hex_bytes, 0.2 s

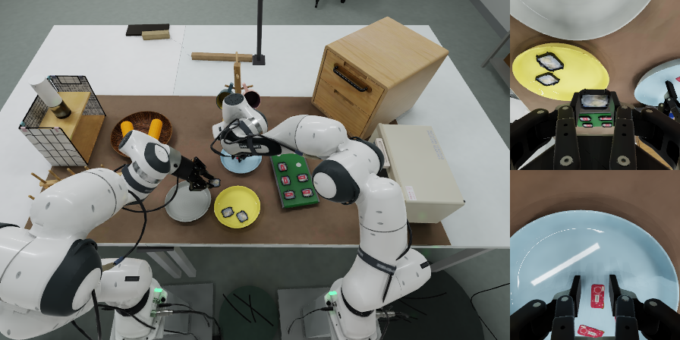R -64 1018 707, 1 100 -2, -85 2 52, 32. L -155 922 529, 63 78 4, -8 1 100, 37. Camera 1037, 1 85 53, 100 -2 0

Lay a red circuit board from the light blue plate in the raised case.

8017FE810800800800A3D82B81D7D1821801820FEF
